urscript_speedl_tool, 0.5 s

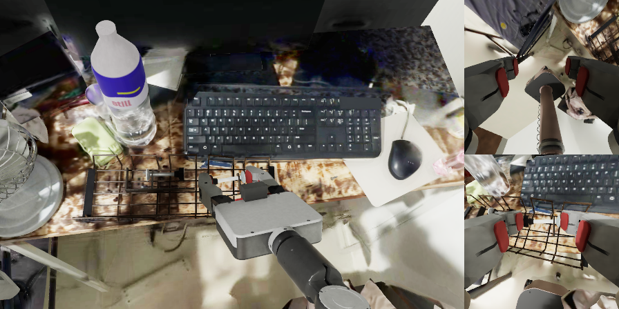R 41 749 292, -27 72 64, 96 16 23, 78. L -324 603 13, -2 100 0, 67 2 74, 106. Camera 795, 6 91 42, 100 -7 0

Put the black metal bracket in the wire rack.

speedl(in_tool([-0.005, 0.002, 0.007, 0.00, 0.00, 0.00]), a=5) # right
rq_move(68) # right
speedl(in_tool([0.000, 0.000, 0.000, 0.00, 0.00, 0.00]), a=5) # left
rq_move(0) # left
